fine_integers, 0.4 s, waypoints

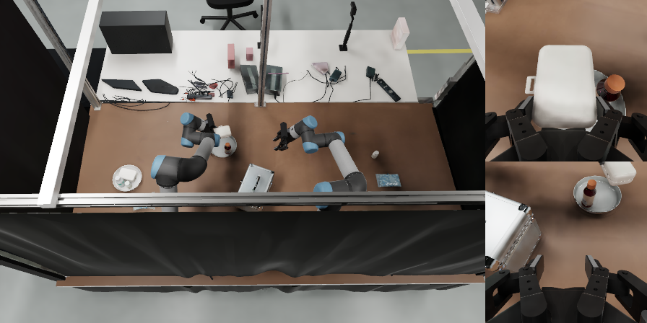R 533 -47 240, -2 59 -81, 100 3 0, 52. L 673 313 134, 16 -57 -81, -96 -28 1, 70. Camera -493 146 2055, 45 0 -89, 1 -100 0
53284,-4696,24005,-18311,-18850,-5935,5177,67258,31338,13366,21362,-16064,6927,7049

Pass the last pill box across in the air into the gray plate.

53294,-4679,24005,-18321,-18847,-5914,5200,67604,32523,13163,21499,-15948,6948,5963
